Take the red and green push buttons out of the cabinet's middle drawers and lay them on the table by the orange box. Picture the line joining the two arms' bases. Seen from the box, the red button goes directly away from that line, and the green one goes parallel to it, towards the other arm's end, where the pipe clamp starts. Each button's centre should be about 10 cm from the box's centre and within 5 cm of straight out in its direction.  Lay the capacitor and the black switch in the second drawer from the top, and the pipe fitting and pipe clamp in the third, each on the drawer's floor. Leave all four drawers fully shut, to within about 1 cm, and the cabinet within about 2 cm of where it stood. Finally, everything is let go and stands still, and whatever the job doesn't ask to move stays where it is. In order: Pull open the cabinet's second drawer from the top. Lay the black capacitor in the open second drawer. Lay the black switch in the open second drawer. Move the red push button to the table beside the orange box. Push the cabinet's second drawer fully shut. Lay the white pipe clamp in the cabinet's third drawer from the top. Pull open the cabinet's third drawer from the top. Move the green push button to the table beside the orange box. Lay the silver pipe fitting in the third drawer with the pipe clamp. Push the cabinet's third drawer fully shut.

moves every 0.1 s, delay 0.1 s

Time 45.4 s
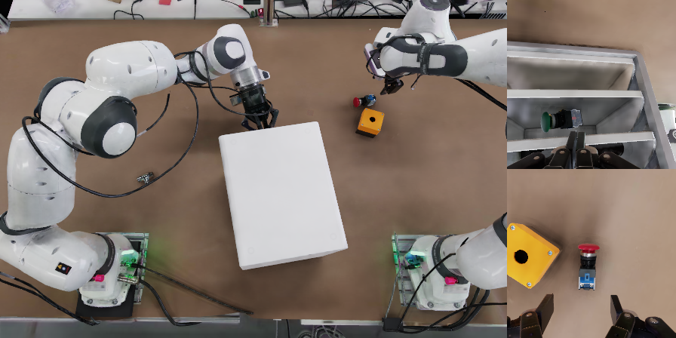C572 R609735409500600500474500596064e629607309 L510725350533552421593498537001e416635325

L488513513501504504500
L488512511501504504500
L488510509501504504500
L488508507500504504500
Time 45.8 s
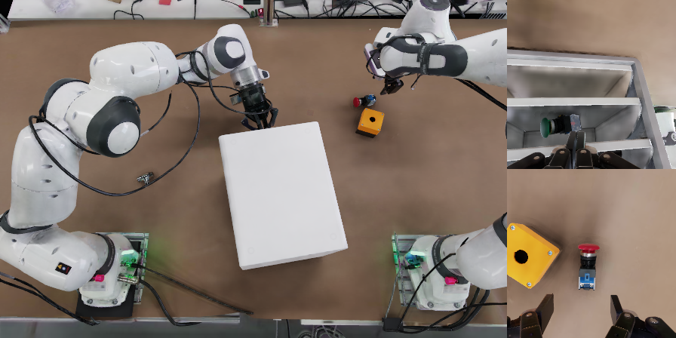C572 R609735409500600500474500596064e629607309 L510727352533552421593498537001e416638326

L488506505500505504500
L488506505501504504500
L488506505501504504500
L488506505501504504500
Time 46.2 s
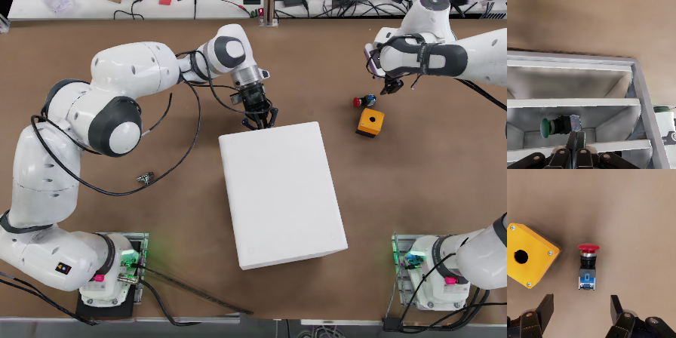C572 R609735409500600500474500596064e629607309 L510728352533551421593498537001e416639326

L488506505501504504500
L488506505501504504500
L488507505501504504500
L488507504501504504500
L490506504500503503500
L492505503500503503500
